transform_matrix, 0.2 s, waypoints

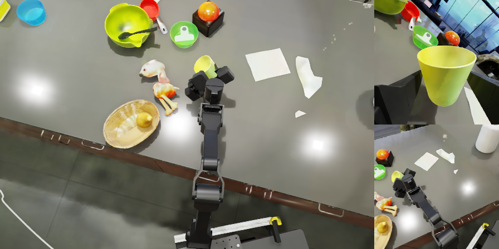R 586 -168 105, 92 -17 -36, 7 -82 56, 67. Camera 144 11 1011, 27 -6 -96, -22 -98 0
matrix: 0.387 0.068 0.920 0.586 0.543 -0.823 -0.167 -0.168 0.746 0.564 -0.355 0.105; gripper: 0.067

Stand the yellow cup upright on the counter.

matrix: 0.325 -0.151 0.934 0.578 0.272 -0.931 -0.245 -0.187 0.906 0.333 -0.261 0.097; gripper: 0.026
